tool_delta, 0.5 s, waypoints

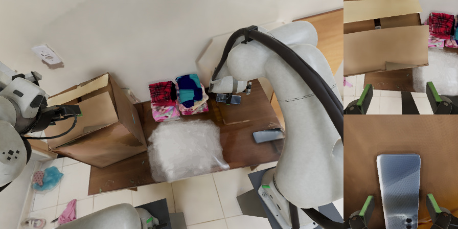R 198 992 642, 1 100 0, -28 0 -96, 90. L -428 427 264, -11 88 47, 97 -1 24, 90. Camera 1003, -16 86 48, 98 18 0

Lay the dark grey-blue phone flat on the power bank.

R499501499499500500433
